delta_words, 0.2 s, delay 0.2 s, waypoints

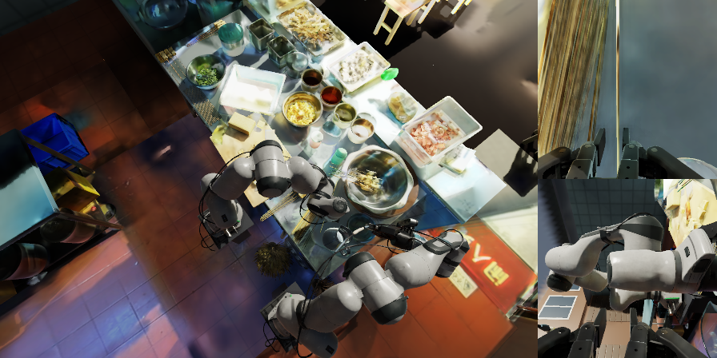R 443 1104 131, -92 0 39, 0 100 0, 30. L 319 1424 214, 2 100 -2, 93 -2 -37, 24. Camera 1440, 0 95 30, 100 0 0

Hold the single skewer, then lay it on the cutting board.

R right 0 tipaway 0 open 1 L right 8 down 14 near 2 tipaway 0 close 1
